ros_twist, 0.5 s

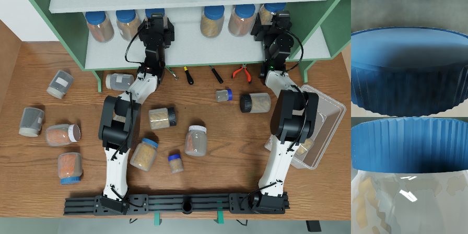R 673 -320 256, 99 -4 13, -4 -100 0, 86. L 653 112 261, 100 4 0, 4 -100 0, 85. Camera 22 34 916, 35 1 -94, -1 -100 -2

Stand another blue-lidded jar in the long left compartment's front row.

right_twist: {linear: {x: -0.087, y: -0.005, z: 0.016}, angular: {x: -0.01, y: -0.04, z: 0.01}}
right_gripper: {position: 0.092}
left_twist: {linear: {x: -0.085, y: -0.006, z: 0.013}, angular: {x: 0.00, y: -0.01, z: 0.00}}
left_gripper: {position: 0.092}
